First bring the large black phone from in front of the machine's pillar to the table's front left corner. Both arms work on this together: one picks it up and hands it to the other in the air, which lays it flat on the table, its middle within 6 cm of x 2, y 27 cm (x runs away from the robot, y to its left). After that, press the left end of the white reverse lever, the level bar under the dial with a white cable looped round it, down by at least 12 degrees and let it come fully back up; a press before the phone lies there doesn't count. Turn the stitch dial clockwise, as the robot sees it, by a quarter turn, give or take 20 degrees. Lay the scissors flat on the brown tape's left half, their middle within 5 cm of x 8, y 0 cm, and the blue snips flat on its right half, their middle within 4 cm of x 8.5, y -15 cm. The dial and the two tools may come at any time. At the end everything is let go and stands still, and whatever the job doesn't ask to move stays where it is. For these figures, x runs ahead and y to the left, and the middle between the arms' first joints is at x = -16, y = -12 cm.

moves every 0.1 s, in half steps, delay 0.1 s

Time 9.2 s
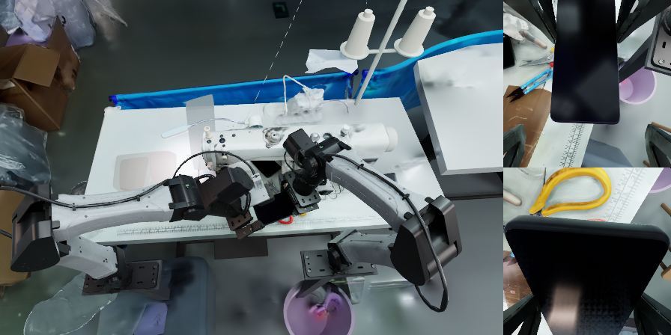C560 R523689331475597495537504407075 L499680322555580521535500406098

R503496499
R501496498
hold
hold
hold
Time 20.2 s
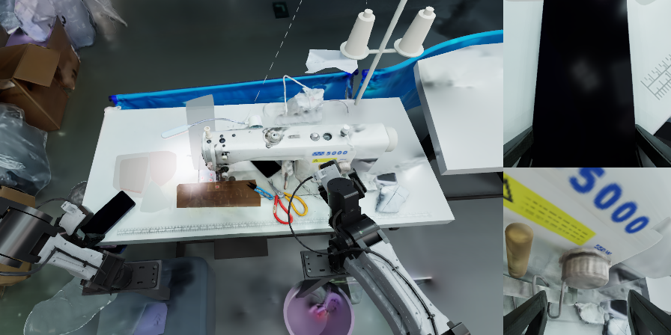C560 R564684352529539588574433505066 L375714322539579547578499438075

R512516522 L496498502500500500520
R513522535 L494498501499500502515
R506526542504494498500 L491502499
R498526537504490498500 L489478498
R495520530507490497500 L487454494
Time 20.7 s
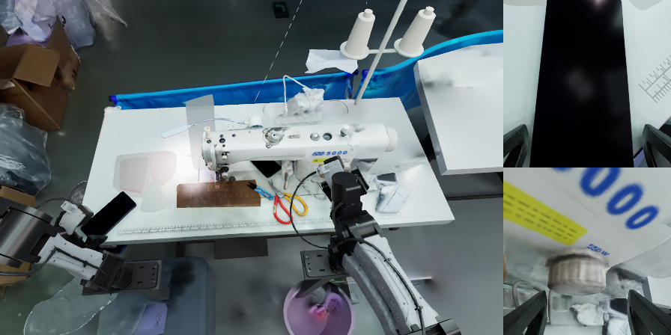C560 R568687356532542585575434504066 L376714322540578548578498438094

R492504523508490498500 L493428500497496505500
R493504515508492498500 L502414504495492504500
R495506508507494497500 L519402515492480502500
R495510504502494497500 L529392528489472498500
R497514501500496496500 L534394536488466497500
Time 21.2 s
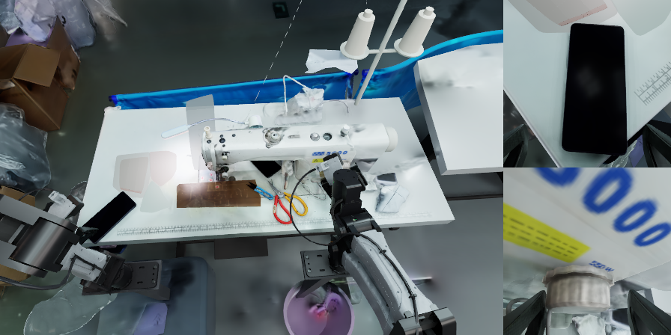C560 R568687359531539587575434503066 L374698325532581550581504441094

R498518499500496496500 L531400537487462494500
R498514499499496497478 L522424528487462491500
R500508500499498497478 L513442520485464493500
R499498502503498499489 L501462513488470497505
R496498502502498501494 L495472508489476502505
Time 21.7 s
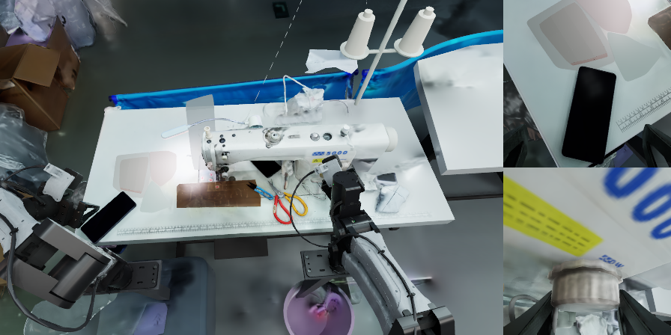C560 R568689359530539587574433504050 L381680332526582551589500454095

R497498501500498500494 L486484503491482506500
R497498501500498500494 L482492503493488507500
R496500502500498512504 L478498500495492511500
R496500502499498523500 L478498500497496512500
R494500501500498545500 L479498503497498512500
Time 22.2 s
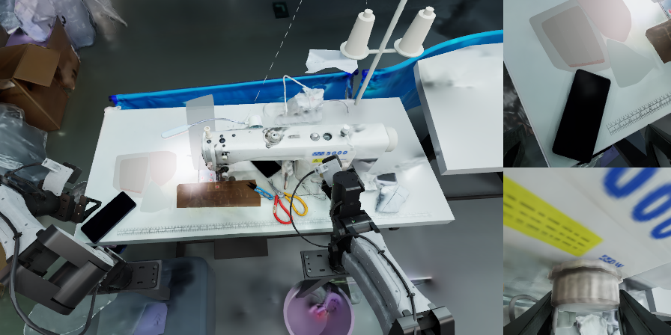C560 R568689359530539587575434504050 L383678333526583550592495461098

R494500501497498564500 L479498503499498513500
R492500502494498579500 L481498504500498512500
R490500501494498587500 L483498504501498510500
R489500502493498588500 L487496506502500508500
R490498501493500588500 L488496507503500507500
